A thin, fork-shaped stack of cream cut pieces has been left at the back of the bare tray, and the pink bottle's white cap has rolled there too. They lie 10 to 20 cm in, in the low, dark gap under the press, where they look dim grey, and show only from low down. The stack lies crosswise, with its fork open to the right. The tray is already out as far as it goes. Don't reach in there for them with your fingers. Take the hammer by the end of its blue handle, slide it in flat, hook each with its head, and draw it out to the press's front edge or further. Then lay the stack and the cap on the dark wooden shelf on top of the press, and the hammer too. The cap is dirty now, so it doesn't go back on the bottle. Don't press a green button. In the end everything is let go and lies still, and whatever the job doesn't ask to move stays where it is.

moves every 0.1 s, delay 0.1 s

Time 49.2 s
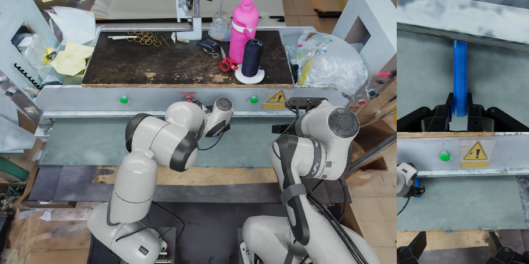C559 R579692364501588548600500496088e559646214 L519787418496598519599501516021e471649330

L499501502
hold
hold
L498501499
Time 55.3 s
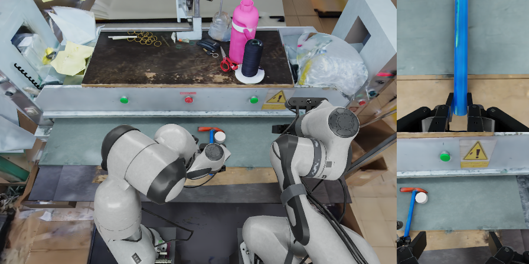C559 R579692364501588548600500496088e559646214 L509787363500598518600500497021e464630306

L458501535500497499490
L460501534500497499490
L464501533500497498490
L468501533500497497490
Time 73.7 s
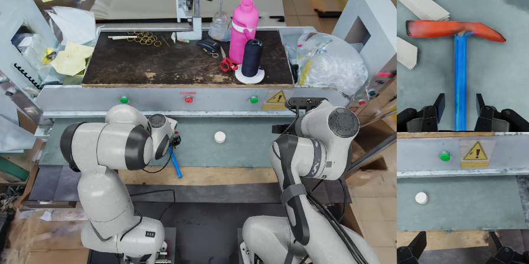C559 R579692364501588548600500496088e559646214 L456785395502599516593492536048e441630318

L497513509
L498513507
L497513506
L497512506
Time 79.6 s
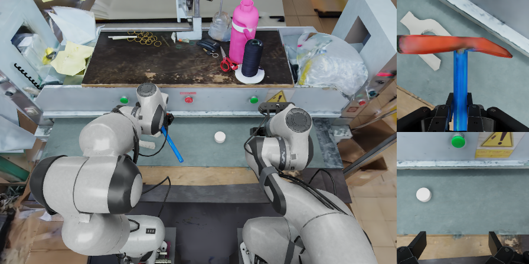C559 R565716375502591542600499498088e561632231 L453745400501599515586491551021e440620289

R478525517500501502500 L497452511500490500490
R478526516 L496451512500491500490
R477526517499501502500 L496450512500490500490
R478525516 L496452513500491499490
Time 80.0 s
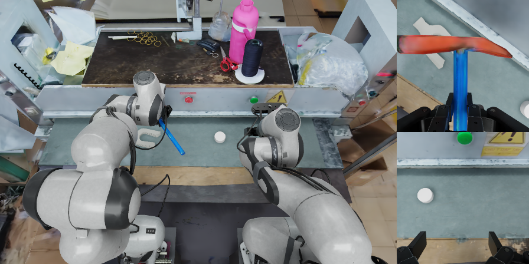C559 R560723379502591541600498498088e561628239 L452731401500599515582492557021e440619282

R477525517 L496451514500490499490
R477524518499501502500 L496450514500490500490
R477523518 L496452515500490500490
R477523519 L496453522500490500490
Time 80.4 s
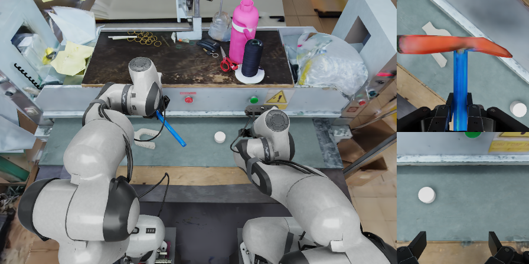C559 R556730382503592539600498498088e560624248 L452717402499599515577491563021e440619277

R477524520499500502500 L495454528500489500490
R478523519 L494458532500489500490
R479523520 L494468543499489501490
R479524520 L494478554499489501490
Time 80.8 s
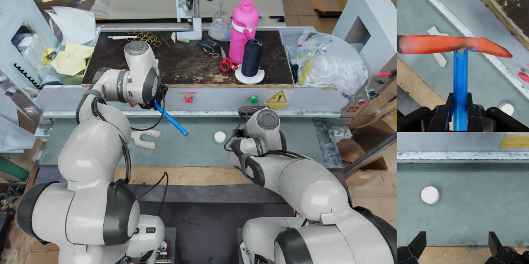C559 R550737385502593538600499499088e559621258 L451703404499599516572490569021e441619276

R481523519500501501500 L494488560499490501490
R482524519499501501500 L492498567498491502490
R484524520 L491503570498491502490
R485523520 L491505570498491503490
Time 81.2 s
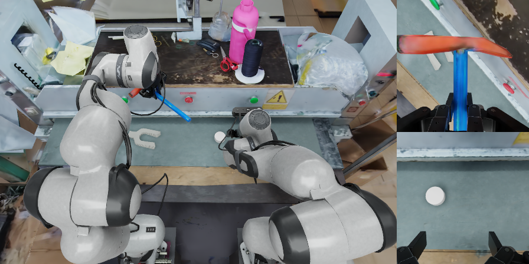C559 R545743388501593536600500498088e558620269 L452698415499599516566489574021e440620285

R484524520500501500500 L491506571499491503490
R483525520 L491505571499491503490
R483524519499500501500 L491505569499491503490
R482525519 L491505569499491503490
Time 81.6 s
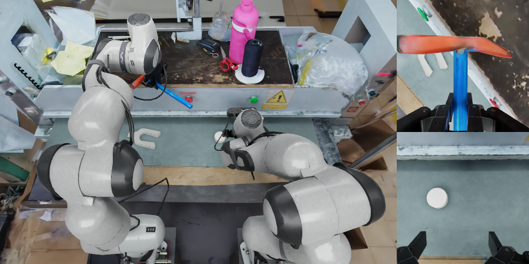C559 R541750392502594535600499498088e557620279 L451699429498599515562489578021e439623300

R481525520 L491505570499491503490
R481524520 L492506569500491503490
R480525519500501502500 L493507570500491503490
R479526519 L493509571500491503490
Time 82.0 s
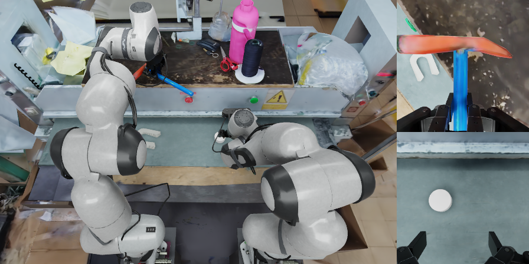C559 R537757396502594534600498499088e557621290 L451698443498599514557489582021e439629314

R479524518499501503500 L492510569500491503490
R478525519499500503500 L491515566500492504490
R479525518 L490520560500492504490
R481523517 L490522553500493504490
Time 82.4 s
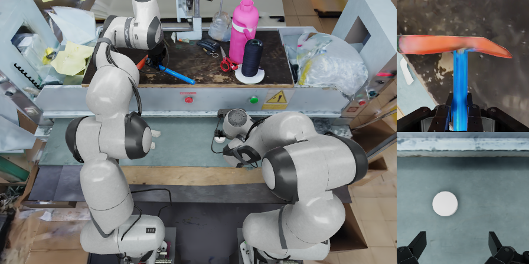C559 R532763399502595533600498499088e560624301 L451699457498599513553490584021e439637328

R484519513 L491520543501494504490
R484516512499500502500 L490520535501495504490
R485514510 L490519527501496505490
R486512509 L489518522501496505490
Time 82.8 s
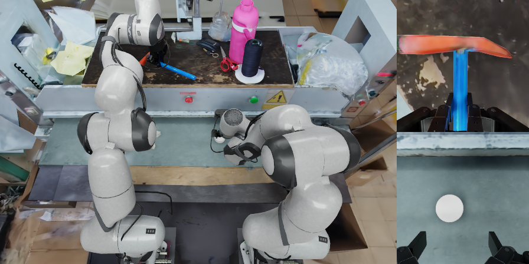C559 R529769402501595531600499499088e561627309 L451703465498599513551490586021e439646337

R488511507 L489517519501496505490
R489510507 L489517518501496505490
R490510506 L489517518501496505490
R490510506 L489518518501496505490
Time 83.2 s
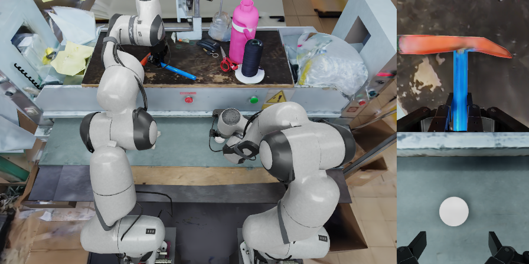C559 R527772404500595531600500499088e561629313 L451705466498599512550490586021e440648339

R491509505 L489518518502496505490
R492506504 L488516517502496505490
R493504503 L488514517502497505490
R494502502 L489512517502497505490
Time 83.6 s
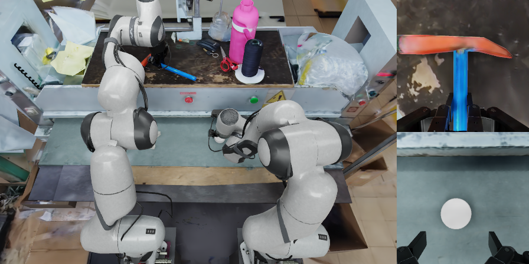C559 R526774405500595531600500499088e560630315 L451707466498599512550491586021e440648339

R495502501 L489511517502497505490
R495501501 L489511517502497505490
R495501500 L489512517502497505490
R496501500 L491511515502497504490
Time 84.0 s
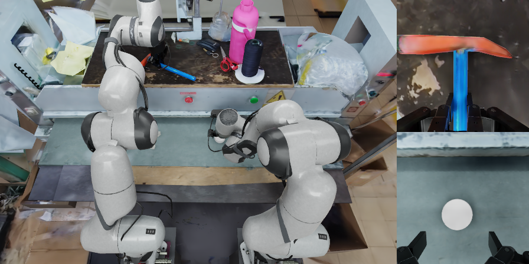C559 R525774405501595531600500499088e560630316 L450707467497599512550491586021e440649340

R498501500 L495508513502498502490
L498503510
L499498506
L499495503
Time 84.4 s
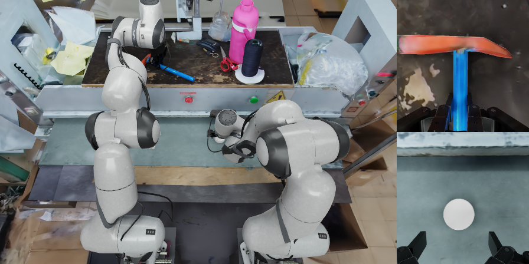C559 R524774405501595531600500499088e560630316 L448711470494599512548492587021e440652343

L500496500
L500498499
L500500497
L500501497
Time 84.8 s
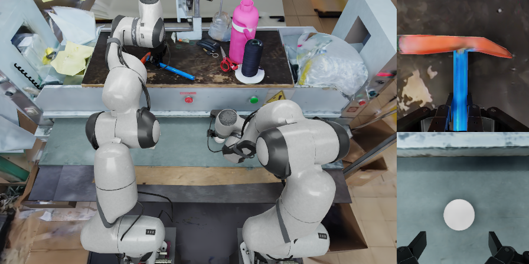C559 R524774406500595531600500499088e560631316 L448710471494599514548491587021e440653343

L500501497
L500501497
L500501497
L500501497
L500500497
L500500497
L500499497
L500498497
L500498498
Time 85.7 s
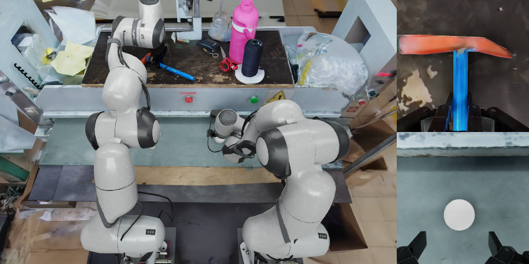C559 R524774406500595531600500499088e560631316 L448710471494599514548491587021e440653343

L500498499
hold
hold
hold
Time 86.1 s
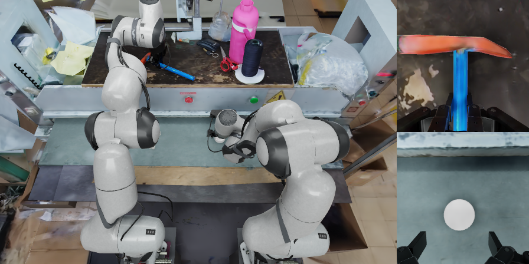C559 R524774406500595531600500499088e560631316 L448709470494599514548491587021e440652342

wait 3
R500511508 L499501500500500500540
R500521514 L499500500500500500540
R500525518 L499500500500500500540
R498528519 L500503500499500500540
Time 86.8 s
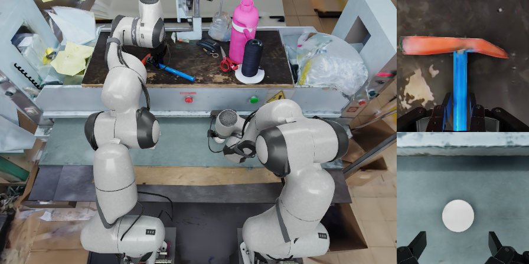C559 R525776406500595532600500499088e560632319 L448708470494599514548491587034e440652342

R497526518 L500507500499500500532
R496522516 L500508500499500500523
R496517514 L500508500499500500514
R496514513 L500506501499500500506
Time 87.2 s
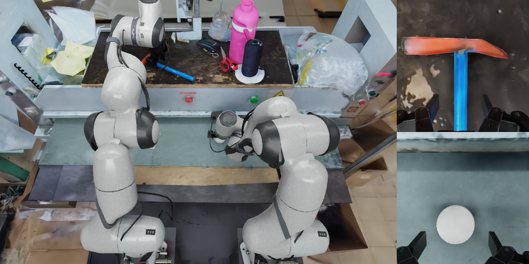C559 R525784410500595531600500499088e559637325 L448708470494599514548491587067e440651342

R497511511 L500504501
R497510510 L500502502
R498509510
R498509509 L500499502
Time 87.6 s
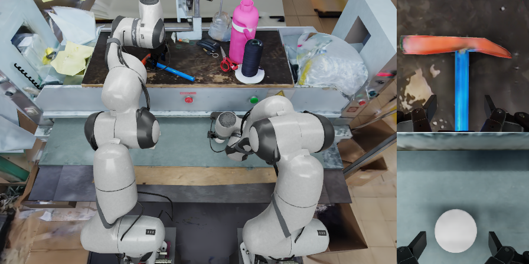C559 R525787411500595531600500499088e558640329 L448710470493599513548492587070e440652342

R498508509 L500498502
R498505507 L501498502
R497503506 L501498502
R498501506
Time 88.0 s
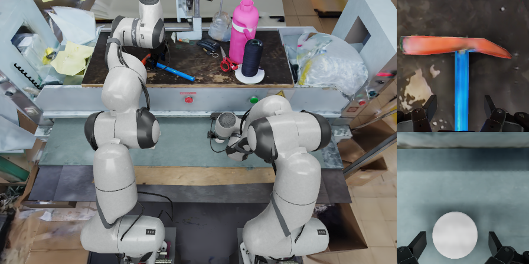C559 R525790412500595531600501499088e557641330 L448710470494599513548491587070e440652342

R498500506
R498499505
R498500505
R498500504
